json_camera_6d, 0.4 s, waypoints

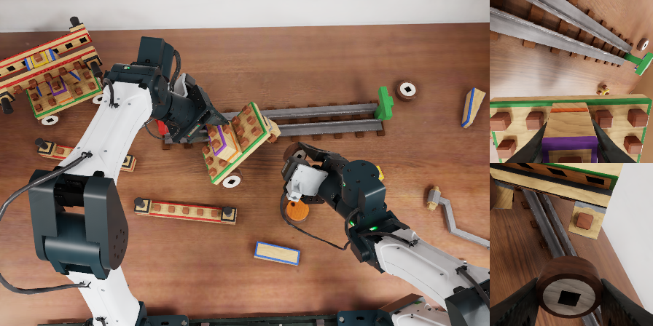R 107 -11 818, -54 -55 63, 41 -83 -38, 51. L -56 -74 823, 65 21 73, 66 -62 -41, 31. Camera 898, -1 -35 -94
{"right": {"position": [0.107, -0.011, 0.818], "rotation": [-0.734, -0.051, -0.677, 0.408, -0.830, -0.380], "gripper": 0.051}, "left": {"position": [-0.056, -0.074, 0.823], "rotation": [-0.370, -0.755, 0.542, 0.665, -0.622, -0.414], "gripper": 0.031}}

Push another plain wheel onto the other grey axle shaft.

{"right": {"position": [0.099, -0.027, 0.801], "rotation": [-0.709, -0.012, -0.705, 0.416, -0.814, -0.405], "gripper": 0.010}, "left": {"position": [-0.056, -0.074, 0.823], "rotation": [-0.370, -0.755, 0.542, 0.665, -0.622, -0.414], "gripper": 0.000}}
